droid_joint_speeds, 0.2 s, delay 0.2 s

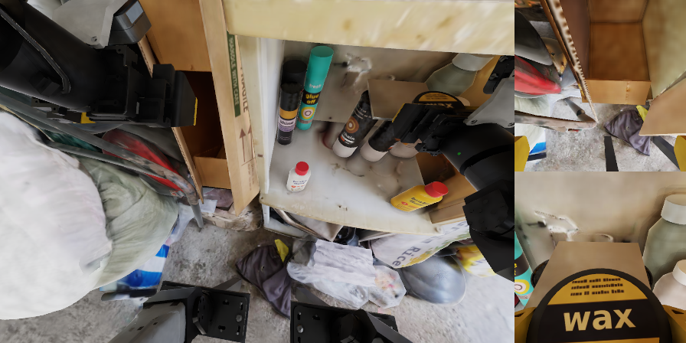R joints -25 67 39 14 -22 -6, 373 -258 241, 97 -5 -23, -5 -100 0, 71. L joints 12 76 97 -84 6 10, 271 189 302, 47 -1 -89, 0 -100 1, 93. Camera 108 12 454, 48 10 -87, 11 -99 -6

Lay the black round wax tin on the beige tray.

[0.20, 0.53, 0.43, 0.19, 0.24, 0.09, 0.31, 0.00, 0.00, 0.00, 0.00, 0.00, 0.00, 0.00]
